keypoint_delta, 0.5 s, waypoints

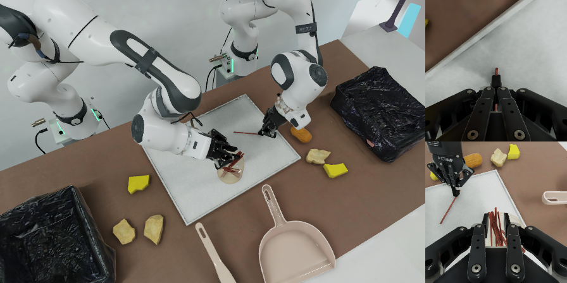R 73 828 461, 76 63 15, 19 0 -98, 27. L 192 942 615, -34 94 3, -8 0 -100, 2. Camera 961, 0 85 52, 100 0 0

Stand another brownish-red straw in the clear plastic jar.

R476453522479524491474527499 L500495503500500505499500496
